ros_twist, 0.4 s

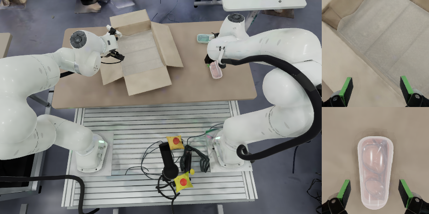R 431 -347 40, 0 0 -100, 14 -99 0, 86. L 467 231 125, 46 -20 -87, -52 -85 -8, 86. Camera -178 -18 964, 35 1 -94, -3 -100 -2

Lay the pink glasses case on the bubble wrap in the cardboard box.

right_twist: {linear: {x: 0.000, y: -0.002, z: -0.028}, angular: {x: 0.00, y: 0.00, z: 0.00}}
right_gripper: {position: 0.086}
left_twist: {linear: {x: 0.000, y: 0.000, z: 0.000}, angular: {x: 0.00, y: 0.00, z: 0.00}}
left_gripper: {position: 0.086}
